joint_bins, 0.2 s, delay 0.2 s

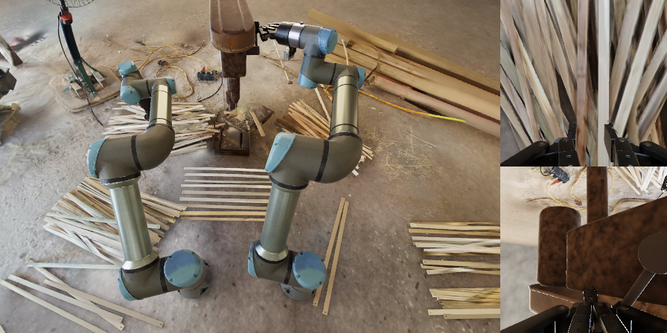R joints 77 -62 62 -155 -30 -21, 817 -24 578, 63 75 -21, -76 65 1, 0. L joints 103 -42 50 -96 -97 104, 749 489 121, -1 -12 -99, 100 -1 -1, 33. Camera -167 9 1072, 55 -2 -83, 1 -100 3

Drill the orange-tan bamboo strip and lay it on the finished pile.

128 128 128 128 128 128 0 118 103 167 113 130 118 95
